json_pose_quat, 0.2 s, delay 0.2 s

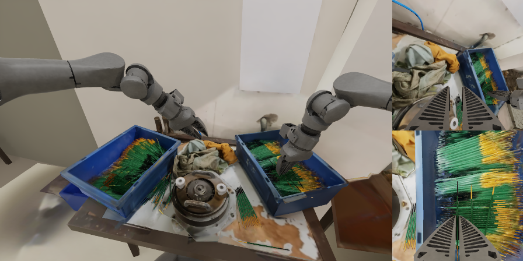R 367 -345 129, 15 3 -99, 16 -99 -1, 4. L 442 -6 267, 31 -59 -74, -19 -81 56, 27. Base. Camera -117 26 636, 85 -1 -53, 0 -100 2
{"right": {"position": [0.367, -0.345, 0.129], "rotation": [0.010, -0.994, -0.081, -0.078], "gripper": 0.004}, "left": {"position": [0.442, -0.006, 0.267], "rotation": [0.309, 0.933, -0.042, 0.180], "gripper": 0.027}, "base": [0.000, 0.000, 0.000]}

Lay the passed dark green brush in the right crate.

{"right": {"position": [0.359, -0.346, 0.117], "rotation": [0.005, -0.994, -0.084, -0.067], "gripper": 0.016}, "left": {"position": [0.445, -0.008, 0.264], "rotation": [0.309, 0.932, -0.043, 0.183], "gripper": 0.032}}
